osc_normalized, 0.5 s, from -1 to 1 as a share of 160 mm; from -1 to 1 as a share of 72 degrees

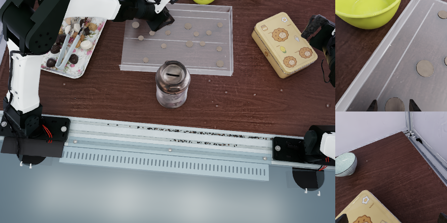R 326 -404 157, 88 -12 -46, -25 -94 -24, 95. L 406 41 31, 39 -58 -72, -83 -56 0, 35. Camera -166 5 817, 30 1 -95, 9 -100 2

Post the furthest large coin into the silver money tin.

[0.000, 0.000, 0.000, 0.000, 0.000, 0.000, -1.00, -0.001, 0.000, -0.005, 0.003, -0.001, -0.004, 0.25]
